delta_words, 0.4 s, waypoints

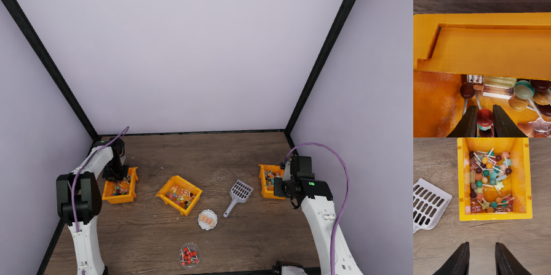R 302 695 360, 5 87 48, 99 0 -10, 21. L -412 841 461, -16 99 -6, 98 17 13, 13. Camera 873, 1 75 66, 100 -1 0

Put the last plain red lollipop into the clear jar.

R right 0 tipaway 0 open 1 L right 10 up 95 away 2 tipaway 3 tipleft 1 close 3
